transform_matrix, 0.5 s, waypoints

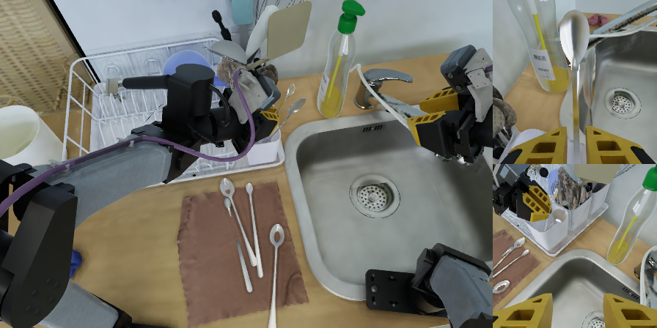R 210 -249 431, 65 57 -51, 66 -75 1, 30. L 326 -56 320, 31 -86 -40, -95 -31 -7, 8. Camera -74 21 882, 48 -2 -88, -14 -99 -5
right matrix: 0.375 0.662 0.649 0.210 0.342 -0.749 0.567 -0.249 0.862 0.009 -0.507 0.431; gripper: 0.030
left matrix: 0.068 -0.947 0.314 0.326 -0.395 -0.315 -0.863 -0.056 0.916 -0.065 -0.396 0.320; gripper: 0.008

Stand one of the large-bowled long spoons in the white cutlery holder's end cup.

right matrix: 0.377 0.668 0.642 0.210 0.342 -0.745 0.573 -0.249 0.861 0.003 -0.509 0.430
left matrix: 0.050 -0.954 0.295 0.321 -0.389 -0.291 -0.874 -0.054 0.920 -0.071 -0.386 0.309; gripper: 0.022
